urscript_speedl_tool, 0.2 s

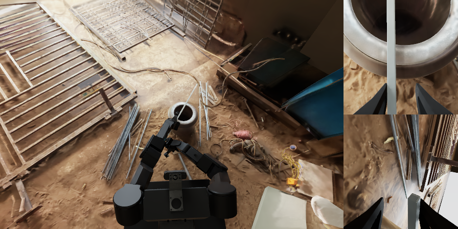R -54 1360 592, -73 58 38, -49 -82 31, 44. L 34 1340 752, 25 85 45, 88 -1 -48, 36. Camera 1559, 0 85 53, 100 0 0

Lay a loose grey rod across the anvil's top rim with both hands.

speedl(in_tool([-0.002, -0.007, -0.065, 0.00, 0.00, 0.00]), a=5) # right
rq_move(143) # right
speedl(in_tool([-0.011, 0.002, -0.071, 0.00, -0.02, -0.01]), a=5) # left
rq_move(162) # left
